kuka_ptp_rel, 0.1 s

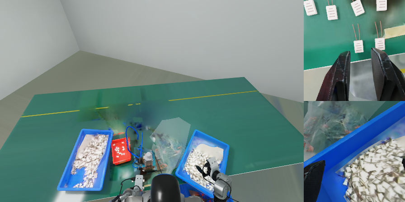R joints 1 -44 -49 -39 9 81 76, 229 -272 197, 72 37 -59, 40 -91 -9, 82. L joints 11 56 -29 -55 -101 37 81, 109 132 28, 31 -2 -95, -3 -100 1, 19. Camera -49 69 1094, 67 -1 -74, 1 -100 2

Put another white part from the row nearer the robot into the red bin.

L: PTP_REL {A1 -0.72, A2 0.47, A3 -0.75, A4 0.39, A5 0.08, A6 -0.64, A7 -0.45}
L: GRIP(19.0)
